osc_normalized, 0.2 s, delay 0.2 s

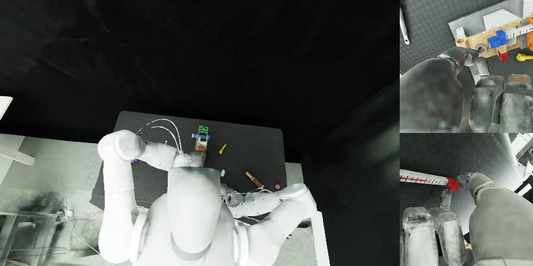R 225 -88 20, -18 51 -84, -98 -1 20, 20, tips -41 -82 195, -37 -107 193, -21 -77 97, -3 -80 91, 17 -87 79. L 376 24 145, 26 11 -96, 45 -89 2, 3, tips -39 94 187, -38 102 188, -20 80 100, 0 82 92, 19 85 84. Camera 52 -12 1242, 43 2 -90, 10 -99 2

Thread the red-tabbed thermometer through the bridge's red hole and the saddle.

[0.002, 0.002, -0.004, 0.000, 0.000, 0.000, 0.53, 0.000, 0.000, 0.000, 0.000, 0.000, 0.000, 0.000, 0.000, 0.000, 0.000, 0.000, 0.000, 0.000, 0.000, 0.000, 0.000, 0.000, 0.000, 0.000, 0.000, 0.000, 0.93, 0.000, 0.000, 0.000, 0.000, 0.000, 0.000, 0.000, 0.000, 0.000, 0.000, 0.000, 0.000, 0.000, 0.000, 0.000]
